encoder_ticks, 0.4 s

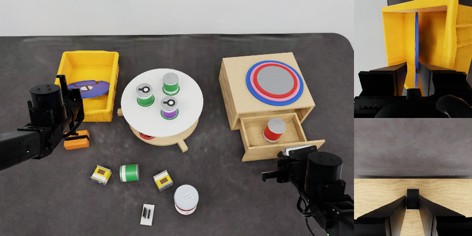R joints 4 64 11 14 0 -1, 289 -286 45, 76 7 -65, -10 100 0, 16. L joints -3 100 47 22 -2 -92, 472 279 88, 85 -2 -53, -53 1 -85, 16. Camera 6 -3 734, 51 0 -86, -1 -100 -1
2092,2772,2177,2208,2042,2039,16,2012,3184,2581,2302,2029,1001,16

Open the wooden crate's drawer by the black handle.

2087,2749,2173,2182,2034,2033,36,2012,3184,2581,2302,2029,1001,16
